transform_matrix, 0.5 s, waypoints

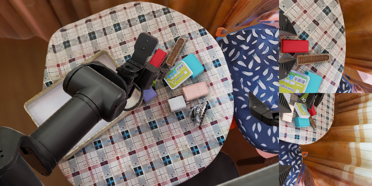R 268 -317 196, 80 11 -59, 13 -99 -1, 108. L 460 -108 31, 37 -45 -81, -78 -63 0, 51. Camera 155 52 970, 24 -8 -97, -34 -94 0
right matrix: 0.585 0.130 0.801 0.268 0.072 -0.991 0.109 -0.317 0.808 -0.006 -0.589 0.196; gripper: 0.108
left matrix: 0.514 -0.776 0.366 0.460 -0.632 -0.631 -0.450 -0.108 0.581 0.000 -0.814 0.031; gripper: 0.051

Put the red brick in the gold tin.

right matrix: 0.584 0.131 0.801 0.268 0.072 -0.991 0.109 -0.317 0.808 -0.006 -0.589 0.197
left matrix: 0.515 -0.775 0.365 0.463 -0.633 -0.631 -0.448 -0.112 0.578 0.000 -0.816 0.021; gripper: 0.052
